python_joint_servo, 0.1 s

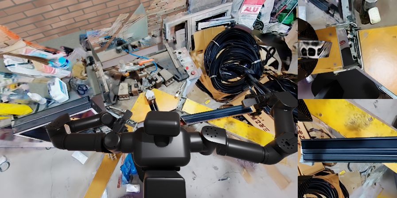R joints -65 -107 79 -84 5 -30 68, 255 -667 173, 2 -8 -100, 99 16 0, 101. L joints 94 92 56 -151 115 50 59, 113 259 56, 1 0 -100, -56 -83 -1, 34. Camera -26 49 1241, 31 1 -95, -1 -100 -1
right.servo_j([-1.131, -1.867, 1.376, -1.464, 0.081, -0.518, 1.181])
right.gripper.move(0.101)
left.servo_j([1.638, 1.599, 0.970, -2.628, 2.003, 0.877, 1.031])
left.gripper.move(0.034)

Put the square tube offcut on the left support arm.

right.gripper.move(0.100)
left.servo_j([1.683, 1.647, 0.931, -2.583, 1.928, 0.821, 0.995])
left.gripper.move(0.000)
